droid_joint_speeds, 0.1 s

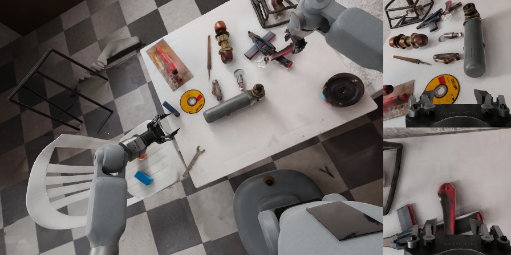R joints -8 66 -26 64 139 22 83, 650 -211 93, 22 -6 -97, -97 -12 -21, 55. L joints 69 -16 -17 -90 -23 -11 52, 483 333 151, 42 -64 -64, -90 -20 -38, 67. Camera 208 137 947, 27 16 -95, -26 -94 -23

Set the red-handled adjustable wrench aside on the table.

[0.06, -0.03, -0.08, 0.00, 0.08, 0.02, -0.03, 0.47, -0.01, 0.04, -0.02, -0.17, -0.02, 0.20, -0.04, 0.35]
